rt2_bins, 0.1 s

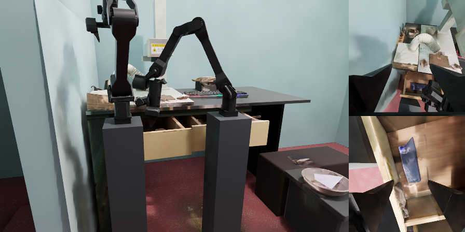R 152 93 -59, 5 13 -99, 98 -18 2, 74. L 241 260 312, 68 11 -73, 17 -99 0, 85. Camera -795 204 237, 94 -22 -27, -23 -97 0

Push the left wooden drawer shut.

0 123 123 134 133 127 117 36 128 128 128 128 128 128 1
